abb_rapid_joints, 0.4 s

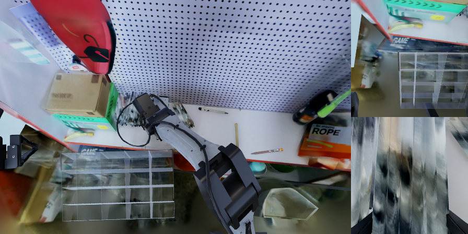R joints 34 122 93 -34 15 38, 447 22 62, 51 3 -86, -10 -99 -9, 57. L joints 34 84 103 -87 15 31, 266 358 297, 45 -1 -89, 0 -100 1, 98. Camera 108 -30 706, 48 -2 -88, -5 -100 0
T_ROB_R: MoveAbsJ [34.2,122.2,93.3,-34.3,15.3,37.5], vmax, fine, tool0;
T_ROB_R: g_MoveTo 57.4;
T_ROB_L: MoveAbsJ [34.4,83.8,103.4,-87.4,15.3,31.1], vmax, fine, tool0;
T_ROB_L: g_MoveTo 98.2;

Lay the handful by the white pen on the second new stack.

T_ROB_R: MoveAbsJ [33.9,121.6,94.2,-36.4,18.8,38.0], vmax, fine, tool0;
T_ROB_R: g_MoveTo 15.6;
